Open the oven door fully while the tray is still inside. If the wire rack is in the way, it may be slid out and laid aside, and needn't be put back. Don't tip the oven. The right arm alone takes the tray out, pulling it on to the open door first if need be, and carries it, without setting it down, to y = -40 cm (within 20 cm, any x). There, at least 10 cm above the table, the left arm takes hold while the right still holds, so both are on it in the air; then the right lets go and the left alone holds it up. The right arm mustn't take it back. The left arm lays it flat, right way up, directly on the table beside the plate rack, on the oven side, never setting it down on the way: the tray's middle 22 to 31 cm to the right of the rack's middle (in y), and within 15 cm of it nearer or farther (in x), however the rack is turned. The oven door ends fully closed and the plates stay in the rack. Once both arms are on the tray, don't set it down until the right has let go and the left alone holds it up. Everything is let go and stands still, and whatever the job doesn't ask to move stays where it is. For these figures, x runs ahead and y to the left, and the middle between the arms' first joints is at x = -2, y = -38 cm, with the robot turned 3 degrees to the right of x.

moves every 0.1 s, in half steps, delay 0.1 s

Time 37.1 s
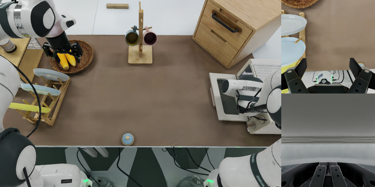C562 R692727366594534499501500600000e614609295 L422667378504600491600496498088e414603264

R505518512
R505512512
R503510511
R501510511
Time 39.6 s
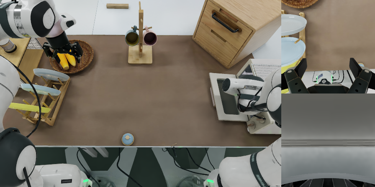C562 R692729369593538499501500600000e615609296 L422667378504600491600496498088e414603264

R447504487499502516500
R454504486499500513500
R455504484499500513500
R457504483499500513500
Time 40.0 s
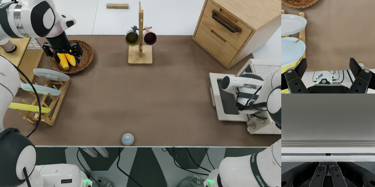C562 R689729369591541499501500600000e614609295 L422667378504600491600496498088e414603264

R457504483499502513500
R455504481499502513500
R452504481499502510500
R455504481499500510500
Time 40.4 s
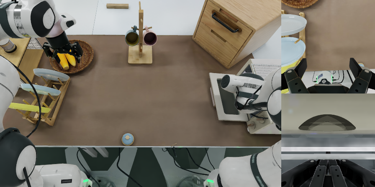C562 R687728370590543499501500600000e614608293 L422667378504600491600496498088e414603264

R461504481498500509500
R465504479499502507500
R470504479499502507500
R470504479499502507500
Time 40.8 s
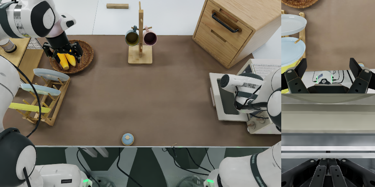C562 R685728370590545500501500600000e613608293 L422667378504600491600496498088e414603264

R470504479499502507500
R470504479499502507500
R470504479499502507500
R470504479499502507500
R472504480
R479504481
R482506481
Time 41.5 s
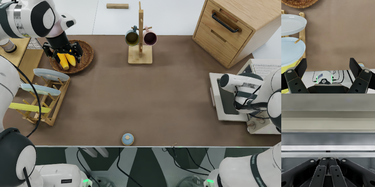C562 R683728369589546499501500600000e612607292 L422667378504600491600496498088e414603264

R485506484
R486506485
R486506485
R486506485
R486506485
R486506485
R486506485
R486506485
R486506485
R486506485
R485494487499486499500
R487482488500472494500
R480474490500466492500
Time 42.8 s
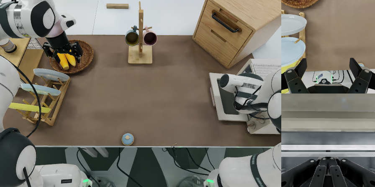C562 R683728369589545502497501600000e612606290 L422667378504600491600496498088e414603264

R475466491502468491500
R468464493505478491500
R467462498508486491500
R473466503508492491500
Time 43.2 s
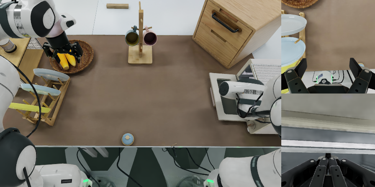C562 R679726368589544512485503599000e610604285 L422667378504600491600496498088e414603264

R476468506508494491500
R478472504507496493500
R480474504507498493500
R480476501508498494500
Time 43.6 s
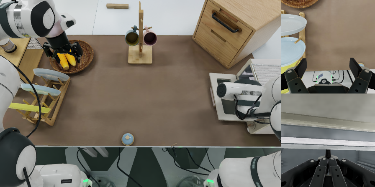C562 R675725369589543515482503598000e609604283 L422667378504600491600496498088e414603264

R484478499508502494500
R490478496508502494500
R493478496507504493500
R494478497507504493500
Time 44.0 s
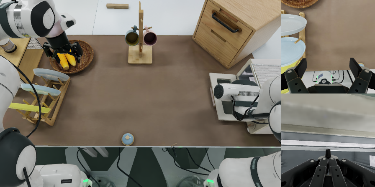C562 R672726369589543517480502598000e608604283 L422667378504600491600496498088e414603264

R499474499507504493500
R503472500507504493500
R508470500508504491500
R511470499508506491500
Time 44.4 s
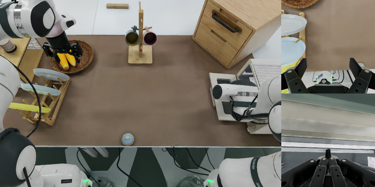C562 R670726369588544517480502598000e608604283 L422667378504600491600496498088e414603264

R511470499508506491500
R511470499508504491500
R510470501508504491500
R510470501508504491500
R510468501508504491500
R510468501506504490500
R510468501506504490500
R510468501506504490500
R510468501506504490500
R511476499506504490500
R509488502507504493500
R506500503504502496500
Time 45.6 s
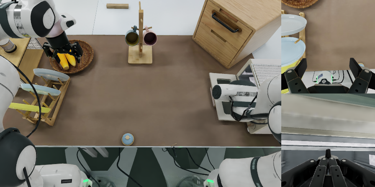C562 R671725368590542516482501598000e608604283 L422667378504600491600496498088e414603264

R506510503
R506510503
R503514503
R503514503
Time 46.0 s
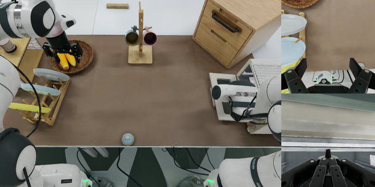C562 R671726368590542516482501598000e608604284 L422667378504600491600496498088e414603264

R503516505
R503516505
R505512507
R505512507
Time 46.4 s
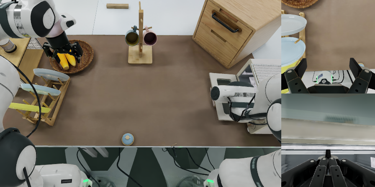C562 R671728367590541515483501599000e608604285 L422667378504600491600496498088e414603264

R505512507
R505512507
R505512507
R505512507
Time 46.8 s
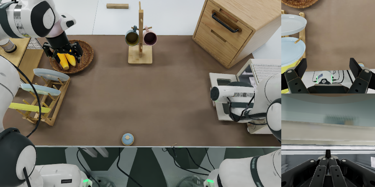C562 R671728367590540516483501599000e608604285 L422667378504600491600496498088e414603264

R505512507
R503512505
R502512504
R502512504
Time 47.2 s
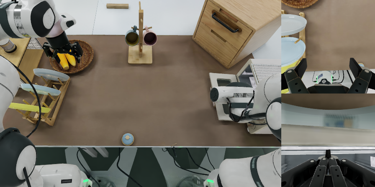C562 R671728368591539516482500598000e608605286 L422667378504600491600496498088e414603264

R502512504
R502512504
R502512504
R502512504
R502512504
R502512504
R496518499499500507500
R491524492499500510500
R485530487498500514500
R479536481497500519500
R474542475496500523500
R469548469496500526500
R463548470496500526500
R460548470494500524500
R457548470494500522500
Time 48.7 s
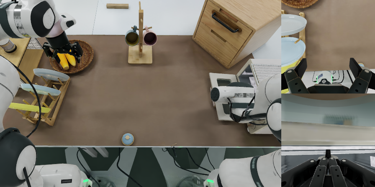C562 R671728368590541517482499598000e608604285 L422667378504600491600496498088e414603264

R453548472494500522500
R450548472493500520500
R446548470493500520500
R445548472493500520500
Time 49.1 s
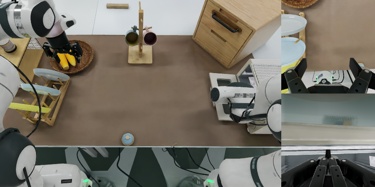C562 R670728368589541517482499598000e607604284 L422667378504600491600496498088e414603264

R442548472493500520500
R442548472492500517500
R442548472492500517500
R445548472492500517500
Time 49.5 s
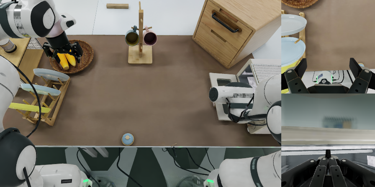C562 R667728368589542518482498598000e607604284 L422667378504600491600496498088e414603264

R445548472492502517500
R445548472492502517500
R445548472491502516500
R446548473491500516500
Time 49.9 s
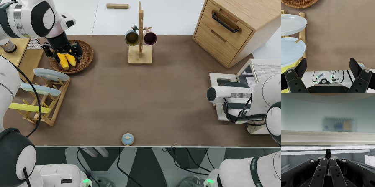C562 R664728368589542517482498598000e606604283 L422667378504600491600496498088e414603264

R446548473491500516500
R471526485492500512500
R494502497492502509500
R496486499495502503500
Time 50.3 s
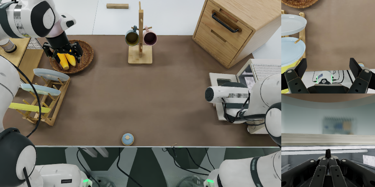C562 R662728368589542517482498598000e605604283 L422667378504600491600496498088e414603264

R496468499496502499500
R507468501497502497500
R521468503
R533470502
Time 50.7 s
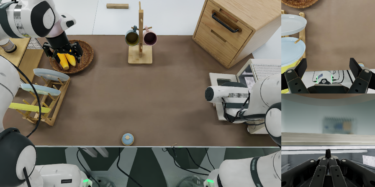C562 R662727368589542517482498598000e606604283 L422667378504600491600496498088e414603264

R540470503497502495500
R541472505
R533474505
R530478505
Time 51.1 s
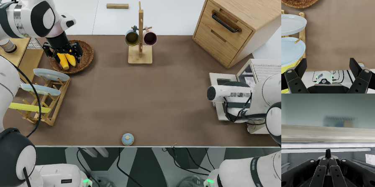C562 R666726368590541516483499599000e606604284 L422667378504600491600496498088e414603264

R530478508
R532480510
R535480509
R530482508
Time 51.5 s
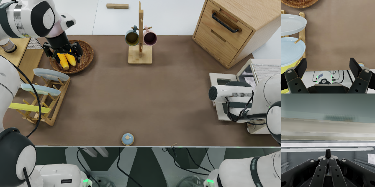C562 R669726368590540516483499599000e607604284 L422667378504600491600496498088e414603264

R525482509
R516482509
R513482509
R512484508
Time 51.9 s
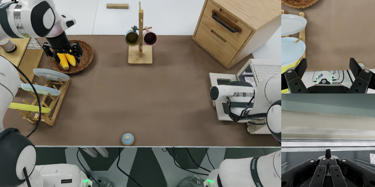C562 R670726368590540516484499599000e607604284 L422667378504600491600496498088e414603264

R512484508
R512484508
R512484508
R512482508
R510484506
R507488504
R503490503
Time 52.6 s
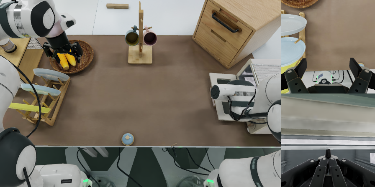C562 R671725369591539515483500599000e607604284 L422667378504600491600496498088e414603264

R501492501
R501492501
R501492501
R501492501
R501492501
R501492501
R501492499
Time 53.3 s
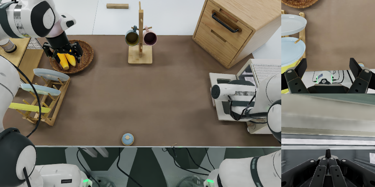C562 R672725369590540515483500599000e608604284 L422667378504600491600496498088e414603264

R500492497
R498494496
R498494496
R498494496
R498500496
R500508497
R500514497
R500520494
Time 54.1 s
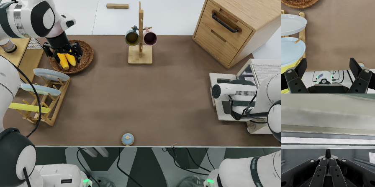C562 R672724369590540516482500598000e608604284 L422667378504600491600496498088e414603264

R500520494
R498524493
R497526495
R495528493
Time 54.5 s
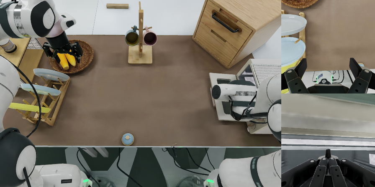C562 R672726369590540516482502598000e608604285 L422667378504600491600496498088e414603264

R495530493
R497526495
R496520496
R497516497
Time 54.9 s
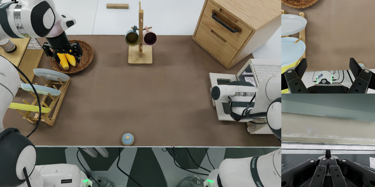C562 R672727369590541516482502598000e608605286 L422667378504600491600496498088e414603264

R497514497
R497514497
R497514497
R497514497
R497514497
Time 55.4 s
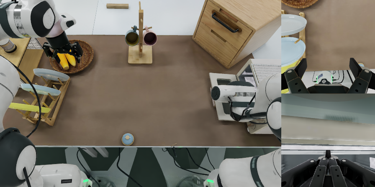C562 R672728369590541516482501598000e608605286 L422667378504600491600496498088e414603264

R497514495
R497514495
R497514495
R497514495
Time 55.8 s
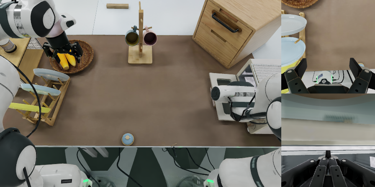C562 R672728369590540517482499598000e608605286 L422667378504600491600496498088e414603264

R497514495
R497512495
R497512495
R492518491497500503500
R488524487496500507500
R483530483495500512500
R479536479495500514500
R474542475494500519500
R470548471493500523500
R463548470494500522500
R457546470493500520500
R453546472491500519500
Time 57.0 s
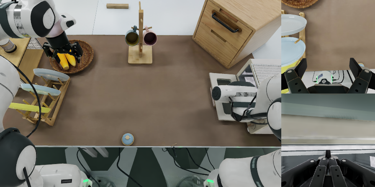C562 R672728369589542517482498598000e608604285 L422667378504600491600496498088e414603264

R450546472492500517500
R445546472492500517500
R442546472492502517500
R439546472492502517500
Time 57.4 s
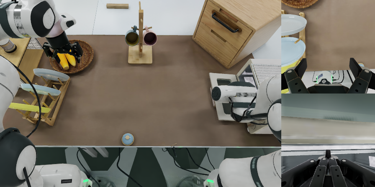C562 R670728369589543518482498598000e608604284 L422667378504600491600496498088e414603264

R439546472491502516500
R439546472491500516500
R439546472490500515500
R439546472491500513500
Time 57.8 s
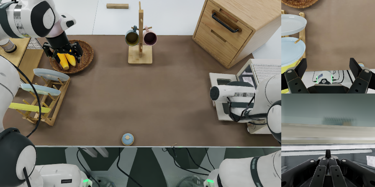C562 R667728369588543518482497598000e607604284 L422667378504600491600496498088e414603264

R439546472491502513500
R439546472491502513500
R440546474491502513500
R440546474491502513500
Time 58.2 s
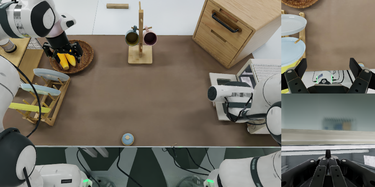C562 R665728369588543518482497598000e606604284 L422667378504600491600496498088e414603264

R440546474491502513500
R467524486491502510500
R491502498492502506500
R493486499492502500500
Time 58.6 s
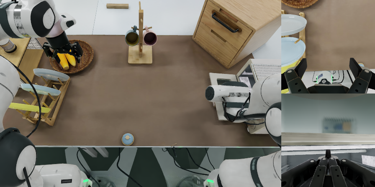C562 R662728369588543518482497598000e606604284 L422667378504600491600496498088e414603264

R493468499494502495500
R507468498495502493500
R520468499497502495500
R530470500497502495500
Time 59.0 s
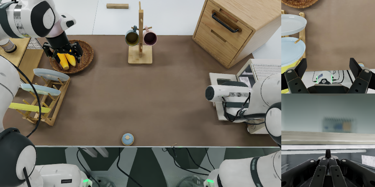C562 R663727369589543517482498598000e606604284 L422667378504600491600496498088e414603264

R537472501497502495500
R538472502497500495500
R527474503497500495500
R523478504
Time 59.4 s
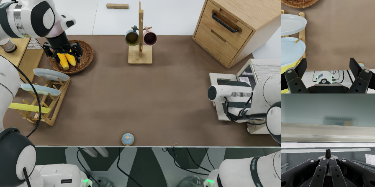C562 R667726368590541516483498598000e606604284 L422667378504600491600496498088e414603264

R522478506
R524480506
R527480506
R524482506
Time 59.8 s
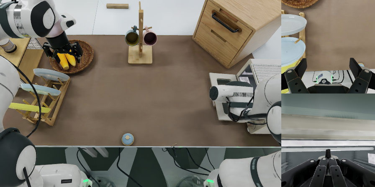C562 R669726368590541516483499599000e607604283 L422667378504600491600496498088e414603264

R517484508
R512486508
R506486508
R505488510
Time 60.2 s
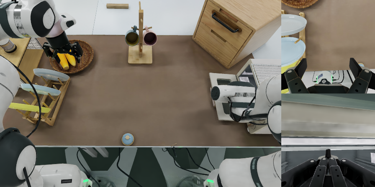C562 R671725368590540516483499599000e607604283 L422667378504600491600496498088e414603264

R505488510
R505488510
R505488510
R505488510
R505488507
R504490504
R503494500
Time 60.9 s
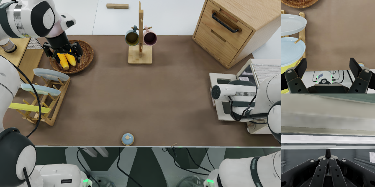C562 R672724369590540516483500598000e607604283 L422667378504600491600496498088e414603264

R500494497
R500496497
R500494497
R500494497
R500494497
R499494499
R499494499
R499494499
R498496496
R498496485500512500500
R498496472500524500500
R499496462500536500500
R498494458499540499500
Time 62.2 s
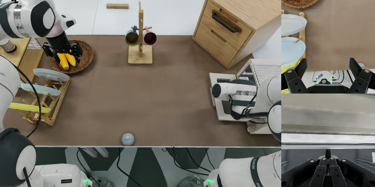C562 R673724366590542510490499599000e608604284 L422667378504600491600496498088e414603264

R493498469497530497500
R488502481497520497500
R489510488497512497500
R490514491496508496500
